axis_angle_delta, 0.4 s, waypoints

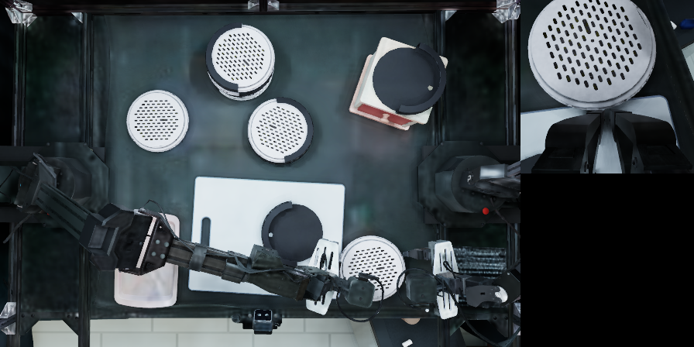R -191 -334 48, -4 39 -92, -100 -6 2, 51. L -197 -169 27, -10 -52 -85, -98 19 0, 4. Camera 2 -5 867, 3 1 -100, 0 -100 -1

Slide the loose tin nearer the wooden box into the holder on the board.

right position: 4.2 6.6 0.7; rotation: 0.60 -0.41 -0.68 1.7; gripper: 5.0
left position: 5.0 3.9 3.2; rotation: -0.57 0.08 0.82 3.2; gripper: 0.3
